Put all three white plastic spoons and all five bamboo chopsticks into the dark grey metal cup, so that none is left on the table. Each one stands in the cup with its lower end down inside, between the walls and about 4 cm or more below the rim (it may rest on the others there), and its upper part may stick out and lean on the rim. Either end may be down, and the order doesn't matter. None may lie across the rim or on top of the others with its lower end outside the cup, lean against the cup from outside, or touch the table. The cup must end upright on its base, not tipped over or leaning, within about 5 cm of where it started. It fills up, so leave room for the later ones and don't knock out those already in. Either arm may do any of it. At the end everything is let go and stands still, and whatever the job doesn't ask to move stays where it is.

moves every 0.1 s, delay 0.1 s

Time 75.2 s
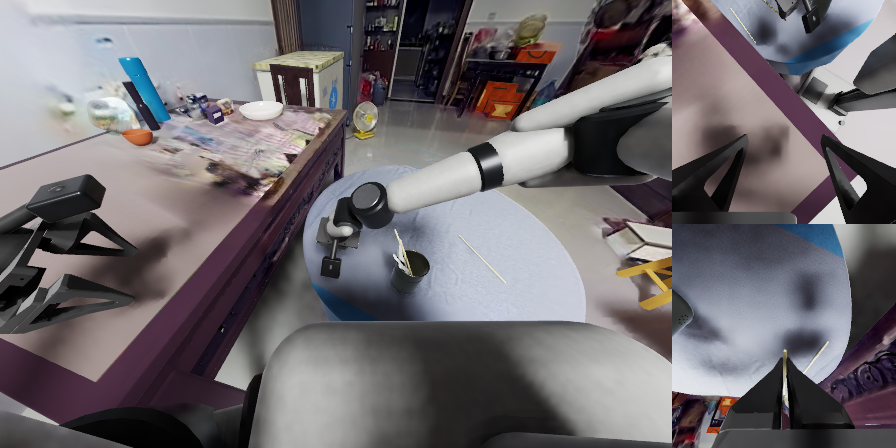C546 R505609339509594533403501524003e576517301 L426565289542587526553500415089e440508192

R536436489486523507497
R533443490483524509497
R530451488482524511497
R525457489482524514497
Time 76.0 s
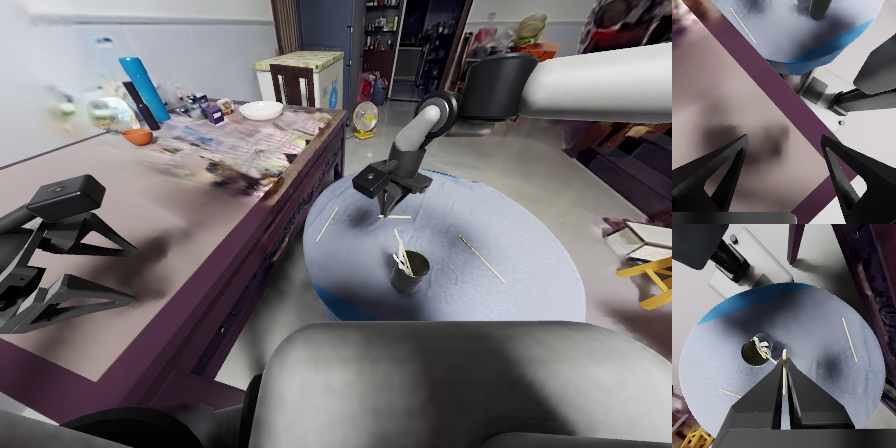C546 R525570327482597485436500577004e601504275 L426565289542587526553500415089e440508192

R517473495488526521497
R517477496490526522497
R516479497492526523497
R515486498495525523497
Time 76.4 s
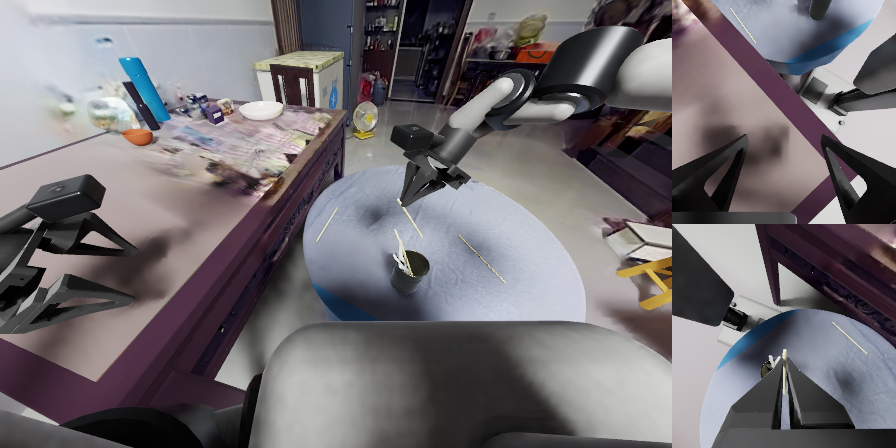C546 R531560324448583481466500594004e609504260 L426565289542587526553500415089e440508192

R514491498496525523497
R513508497497520519497
R513520498499516515497
R511532499500509508497
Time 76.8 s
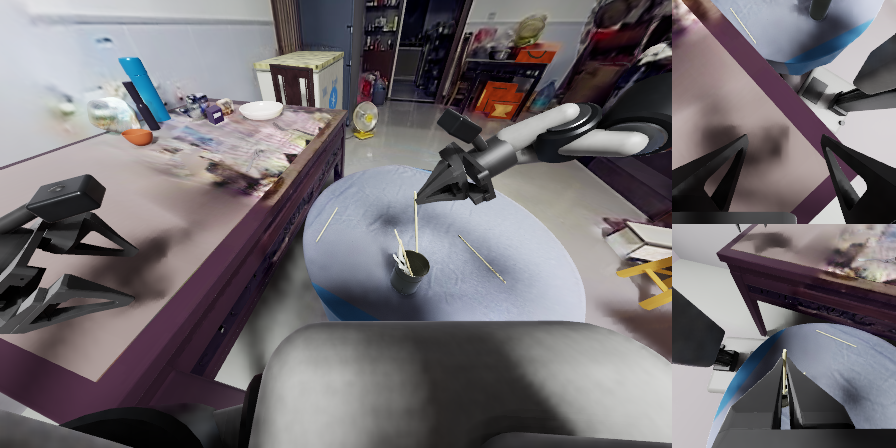C546 R536559323422563497495499600004e612504246 L426565289542587526553500415089e440508192

R509538499500503503497
R510541502
R511543502
R509537501
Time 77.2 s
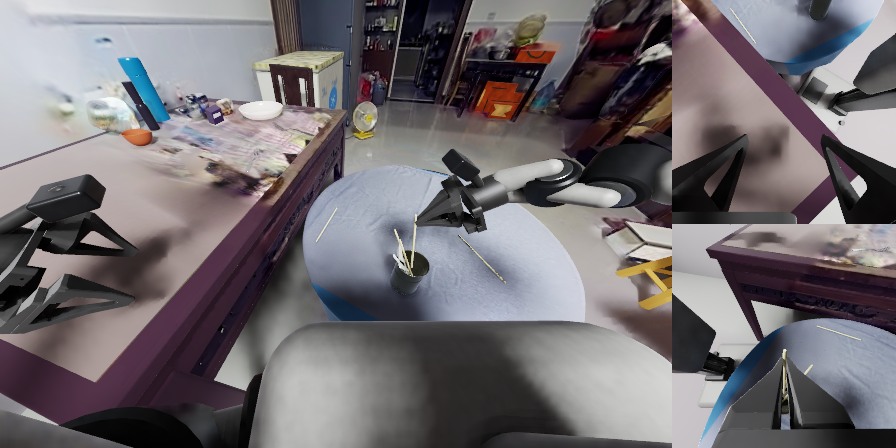C546 R540573322418558500500499600004e613508246 L426565289542587526553500415089e440508192

R507529501
R504515502501500499520
R502506502501500499520
R501501502501500499516
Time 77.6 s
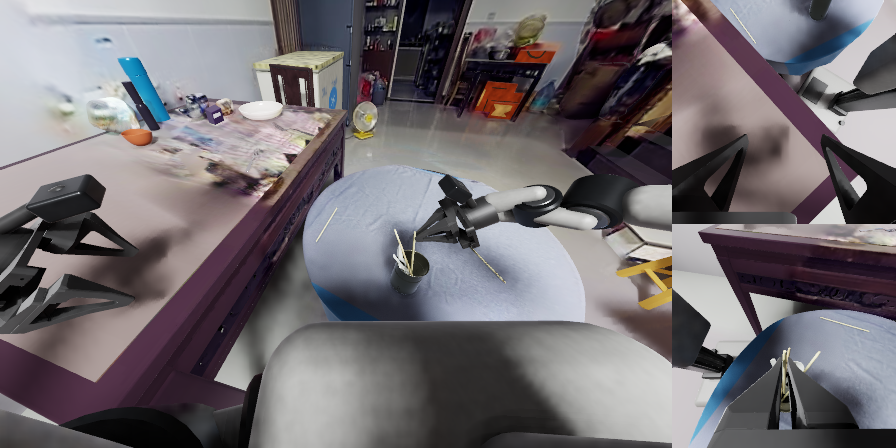C546 R542583322418558500500500600013e614511250 L426565289542587526553500415089e440508192

R501501502
R501501503
R501501502
R501501502
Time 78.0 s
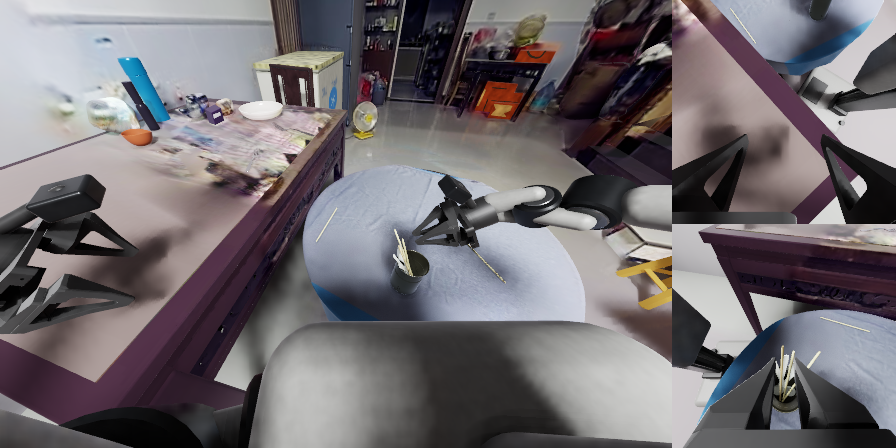C546 R542583322418558500500500600021e614511250 L426565289542587526553500415089e440508192

R501501502
hold
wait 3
R518499504500500496500
R536499507500500492500
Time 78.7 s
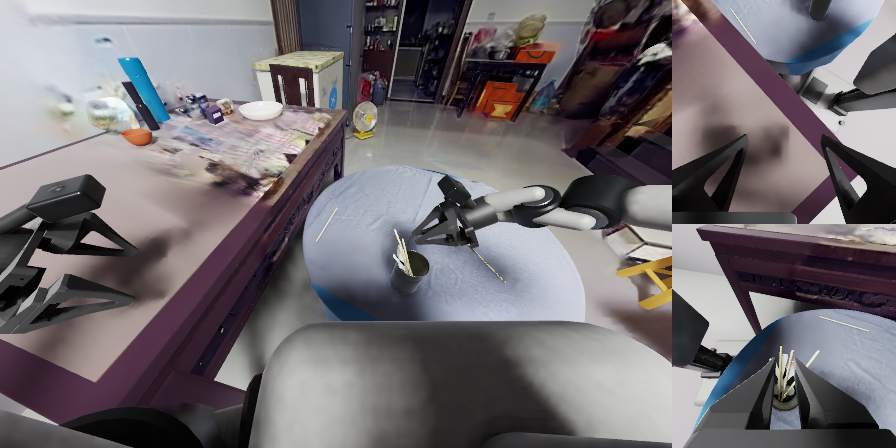C546 R543583322419559500500500600021e614510250 L426565289542587526553500415089e440508192

R557504517500504482500
R566509524500507476500
R566514529498513474500
R563517530497519475500
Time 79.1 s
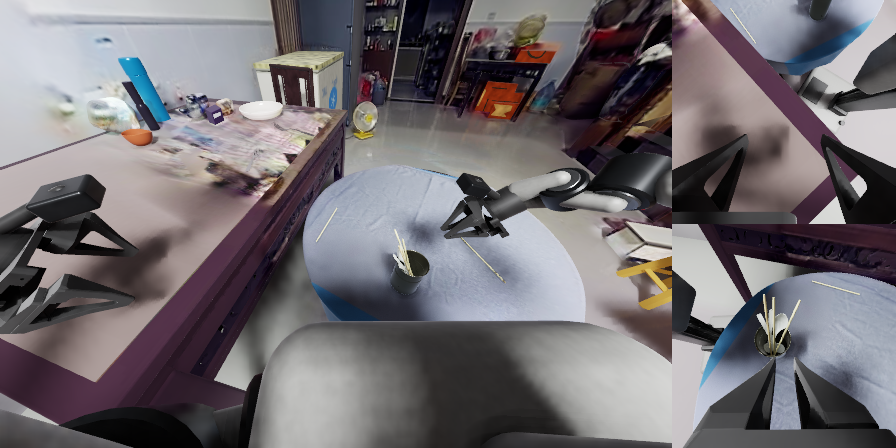C546 R565587330437578505507500600021e613509248 L426565289542587526553500415089e440508192

R557520530495522476500
R554520531494522477500
R550522532492523478500
R547525532490525479500
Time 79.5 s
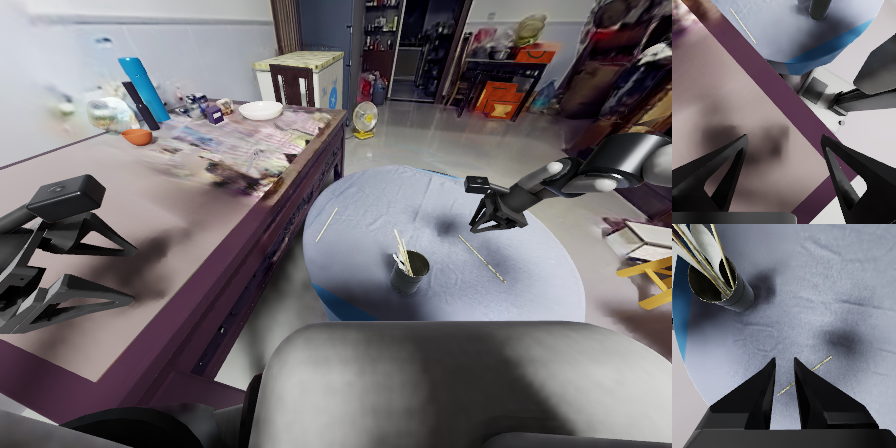C546 R590595341471595512539500592021e613510256 L426565289542587526553500415089e440508192

R542528531488526481500
R536532528487525484500
R529535527486526487500
R523538525485527489500
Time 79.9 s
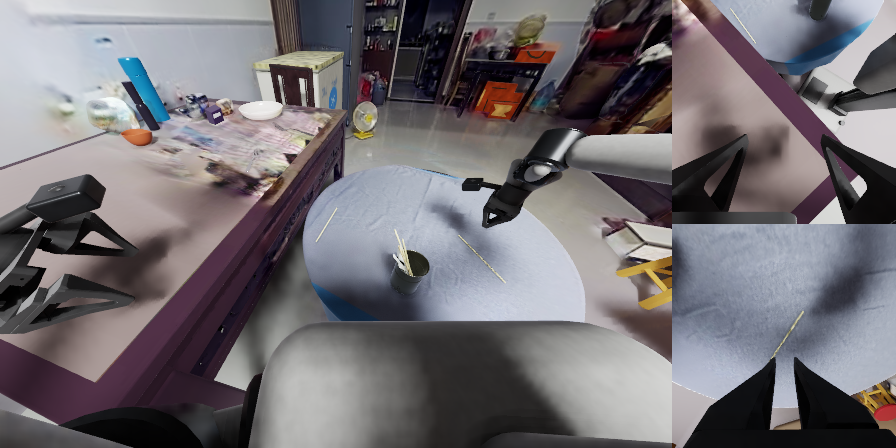C546 R611605354502600502571497571021e608520276 L426565289542587526553500415089e440508192

R508545524487529494500
R495552522491531498500
R475550512495522501500
R462545501497514502500
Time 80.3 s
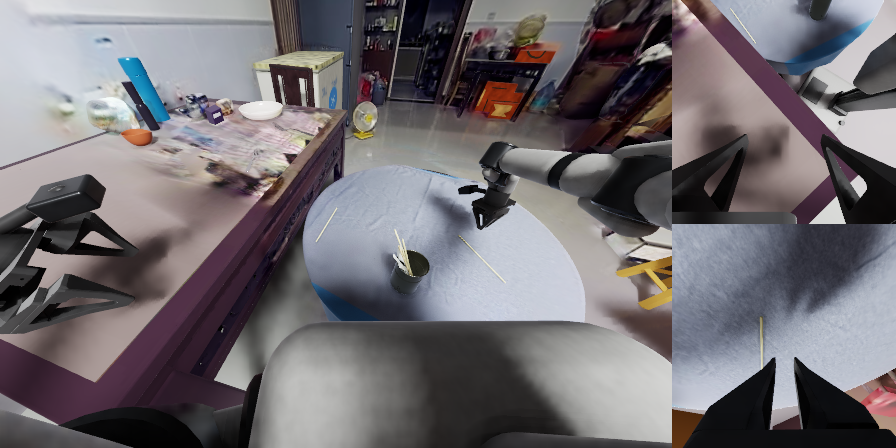C546 R618621364509599486593497536021e593536299 L426565289542587526553500415089e440508192

R472526499499506502500
R488509498499502502500
R501499499
R502498499
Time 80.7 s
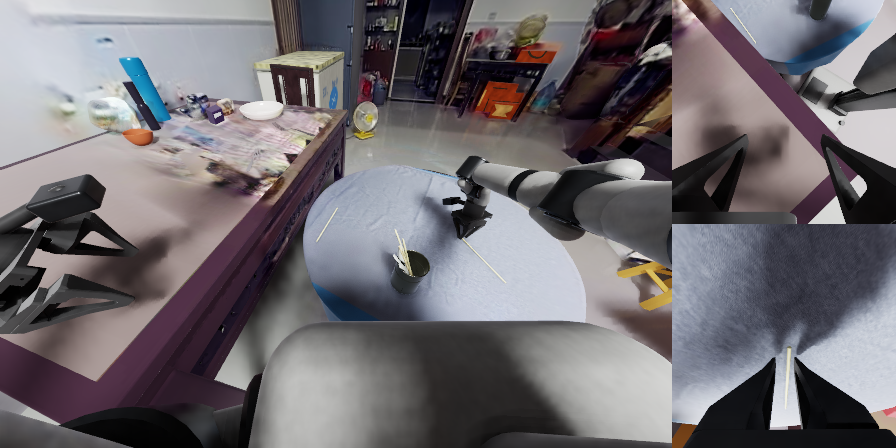C546 R609631363506598483596499529021e586543304 L426565289542587526553500415089e440508192

hold
hold
hold
hold
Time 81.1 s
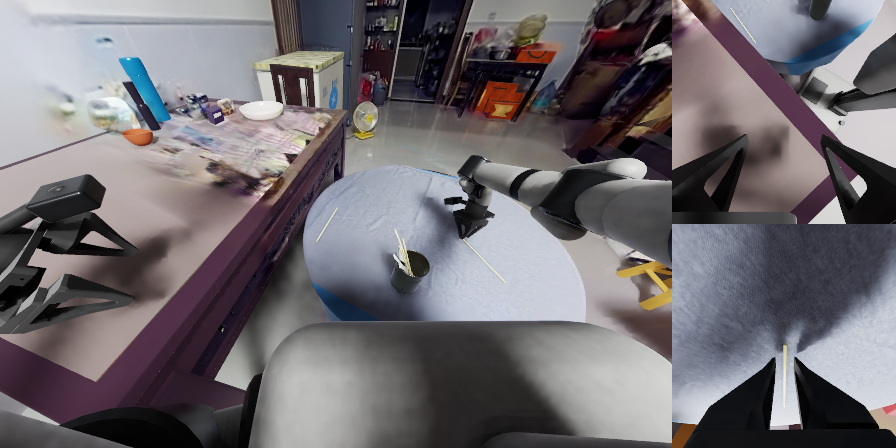C546 R610630363506598483596499529021e586543303 L426565289542587526553500415089e440508192

R500501501500501501500
R502502501500502502500
R503504501
R500505502
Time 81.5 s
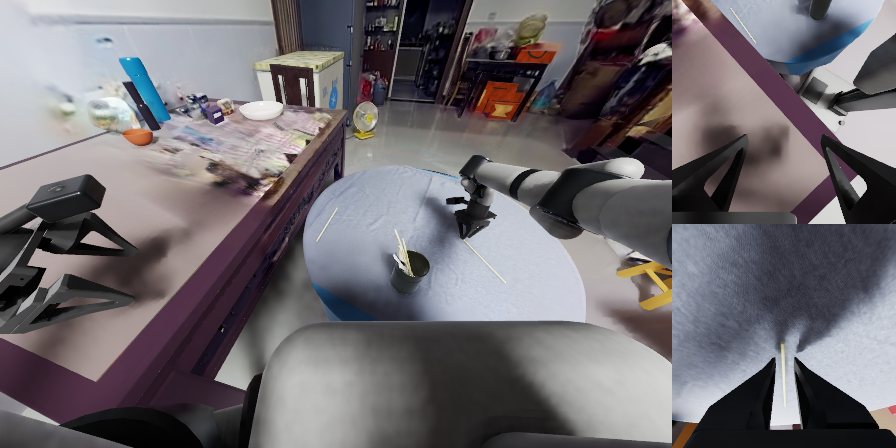C546 R611630363505598483597500526021e585543304 L426565289542587526553500415089e440508192

R497506502
R498507501
R500506500
R500506500e493500503
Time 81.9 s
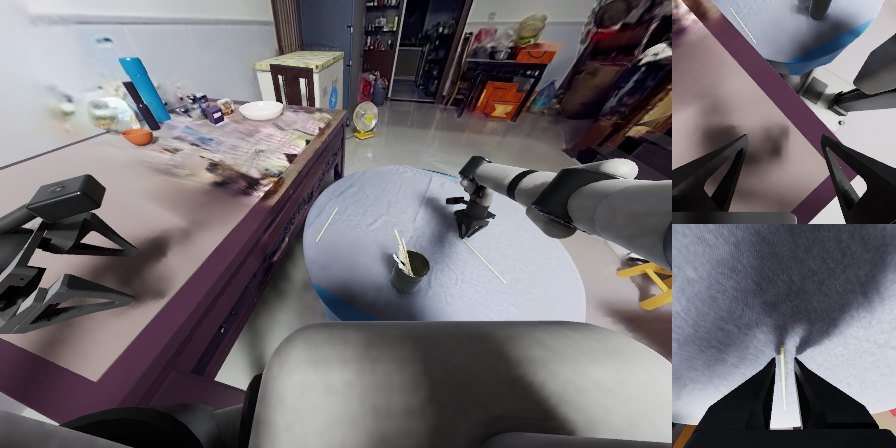C546 R611631364504599483597500526021e584543305 L426565289542587526553500415089e440508192

R499507501e492500504
R498505501
R500500500500500500500
hold
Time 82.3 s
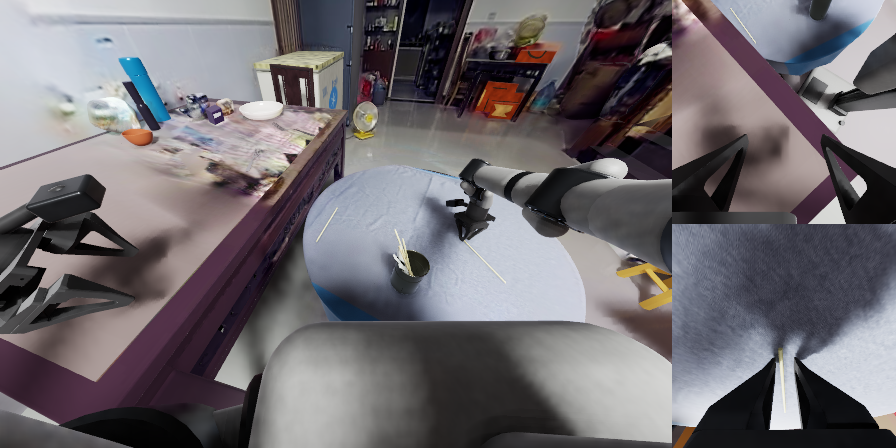C546 R611633363504598483597500525021e583544305 L426565289542587526553500415089e440508192

hold
hold
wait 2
R500500500500500500478
R500500500500500500478
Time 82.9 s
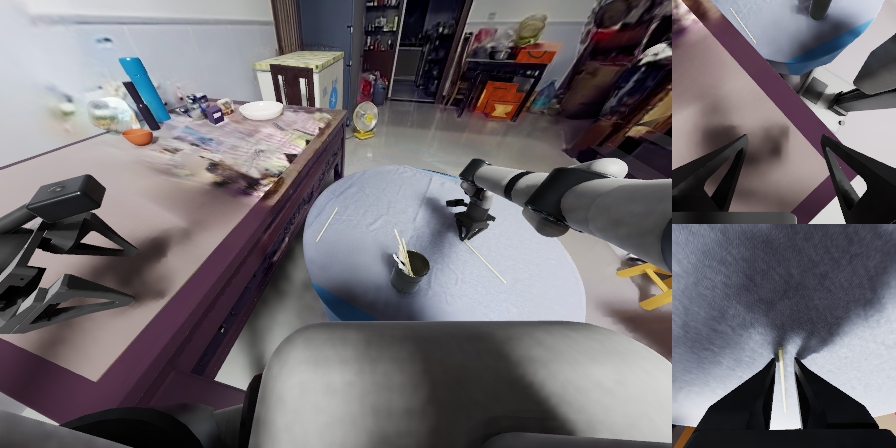C546 R611633363504598483597501525016e583544305 L426565289542587526553500415089e440508192

R500500500500500500490
hold
hold
hold
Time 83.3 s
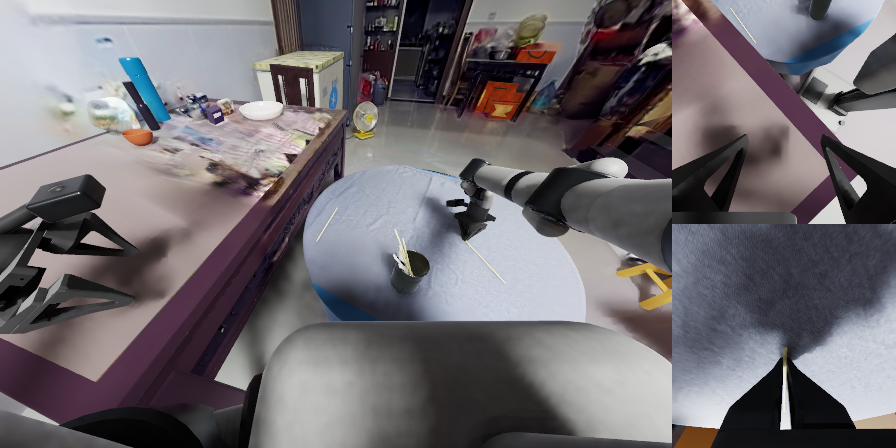C546 R611633363504598483597501525004e583543305 L426565289542587526553500415089e440508192

R499489501
R500478501
R501464502
R503457501
R503472500
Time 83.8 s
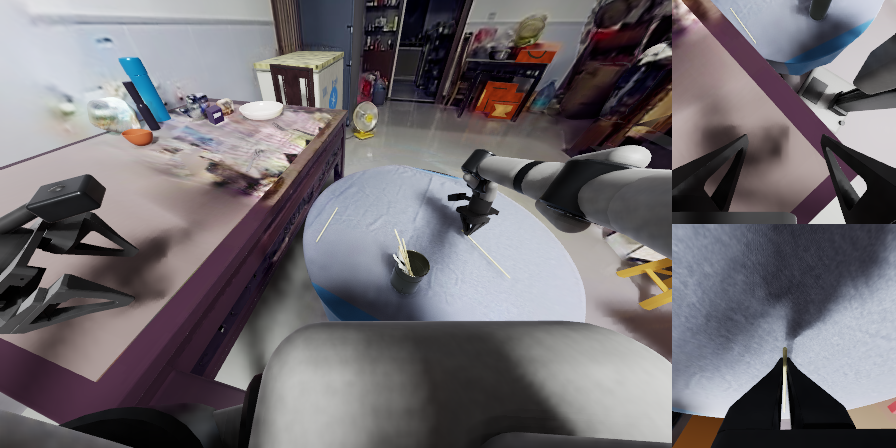C546 R610624363504598482597501526004e585539304 L426565289542587526553500415089e440508192

R502489500
R500501498
R498503497
R499502498
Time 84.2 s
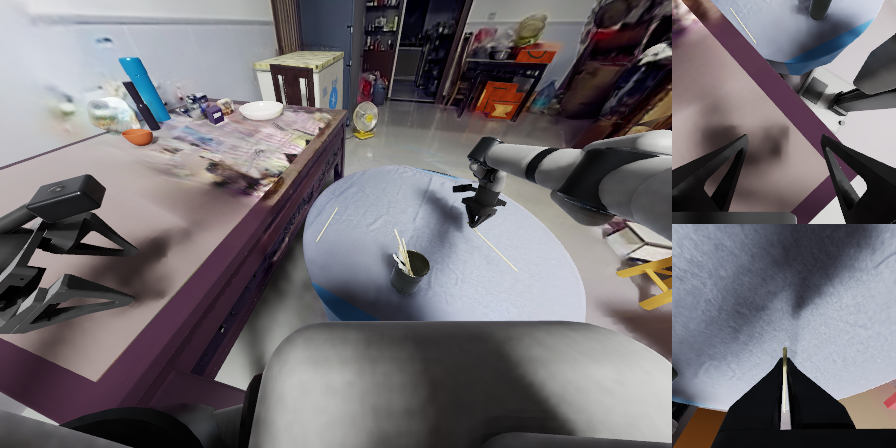C546 R611618364504599484597500525004e586535303 L426565289542587526553500415089e440508192

R500501498
R500501498
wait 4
R505484501500497500496
R510467503500495500496
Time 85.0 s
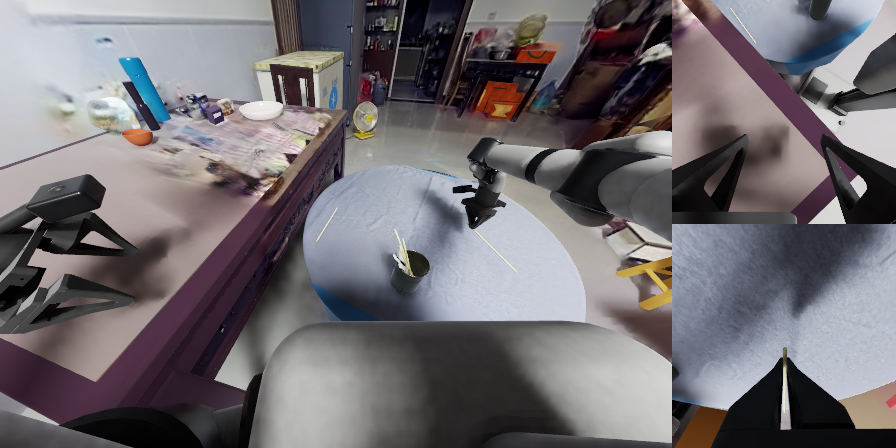C546 R611619363503598482597501525004e587534302 L426565289542587526553500415089e440508192

R515442507505490500496
R515425510510487501496
R505420503514484505496
R499422496515482507496
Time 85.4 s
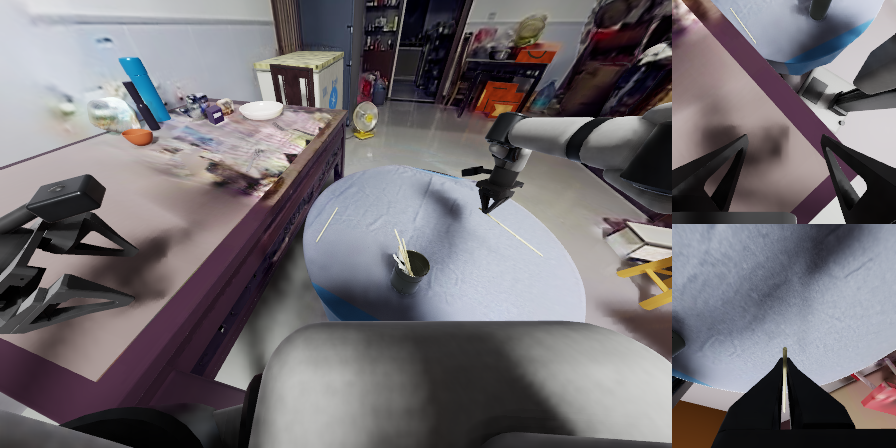C546 R613598364504599489592501540004e593522294 L426565289542587526553500415089e440508192

R488428489516479508496
R481430486517478510496
R468436481518476514496
R461440478518475516496
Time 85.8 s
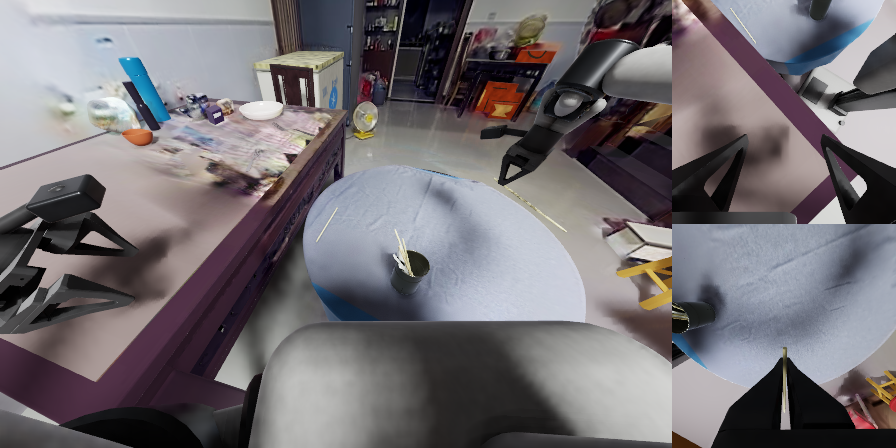C546 R605571360490599509574501567004e604506272 L426565289542587526553500415089e440508192

R455449475516476518496
R450454474515477519496
R444462472514479522496
R440467470512480523496
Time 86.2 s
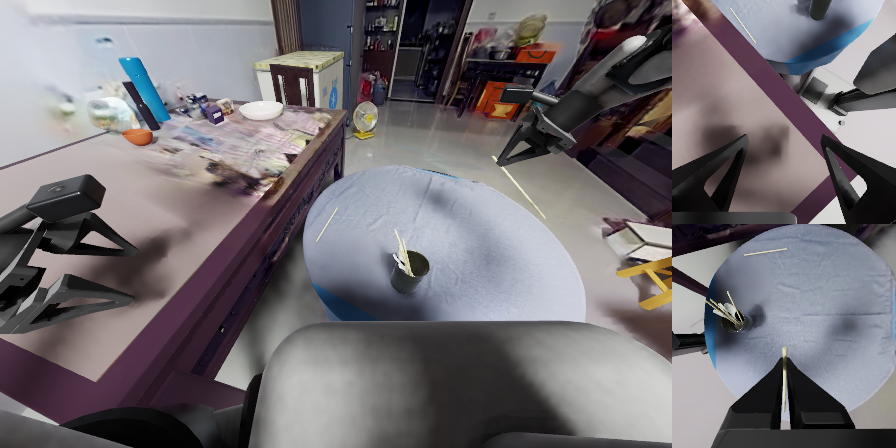C546 R585553349460589520547501588004e609500251 L426565289542587526553500415089e440508192

R440476470511484523496
R439484470510487523496
R439498470508494524496
R439505471508499525496
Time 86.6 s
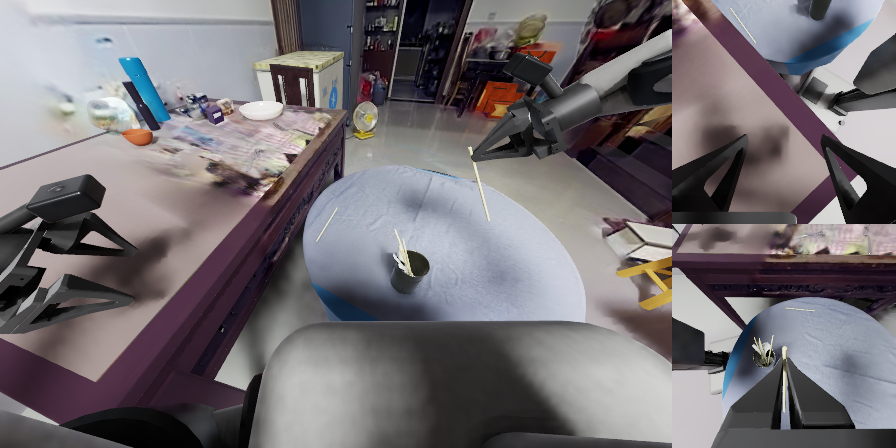C546 R559544337429568520526499597004e609500239 L426565289542587526553500415089e440508192

R450518475506501522496
R460526480505501519496
R476533488503502512496
R485538491501501506496
